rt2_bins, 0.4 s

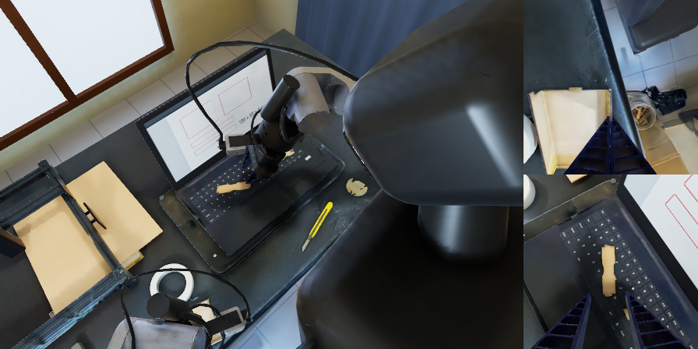R 393 -83 99, 29 41 -86, 82 -58 0, 45. L 189 257 23, -6 -15 -99, -93 37 0, 3. Camera 71 207 845, 34 -37 -87, -73 -68 0

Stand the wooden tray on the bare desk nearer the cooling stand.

0 128 128 128 128 128 128 140 128 124 148 128 128 128 255
